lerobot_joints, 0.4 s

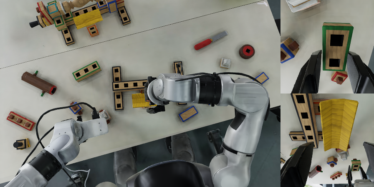R joints -118 -46 84 -10 -87 -70 -20, 243 -15 139, 3 26 -97, -99 14 0, 64. L joints -120 91 -129 -40 -35 45 -47, 188 206 63, -1 -1 -100, -100 -1 1, 31. Camera 146 32 834, 16 -4 -99, -22 -98 0
{"right_j1.pos": -117.6, "right_j2.pos": -46.0, "right_j3.pos": 84.0, "right_j4.pos": -9.9, "right_j5.pos": -87.3, "right_j6.pos": -70.3, "right_j7.pos": -20.3, "right_grip.pos": 78, "left_j1.pos": -120.2, "left_j2.pos": 91.5, "left_j3.pos": -128.7, "left_j4.pos": -40.1, "left_j5.pos": -35.1, "left_j6.pos": 44.6, "left_j7.pos": -46.5, "left_grip.pos": 38}

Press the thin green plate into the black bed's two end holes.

{"right_j1.pos": -119.1, "right_j2.pos": -50.0, "right_j3.pos": 83.6, "right_j4.pos": -14.2, "right_j5.pos": -87.1, "right_j6.pos": -71.8, "right_j7.pos": -21.3, "right_grip.pos": 77, "left_j1.pos": -128.9, "left_j2.pos": 85.1, "left_j3.pos": -121.4, "left_j4.pos": -37.1, "left_j5.pos": -40.5, "left_j6.pos": 49.3, "left_j7.pos": -56.7, "left_grip.pos": 0}
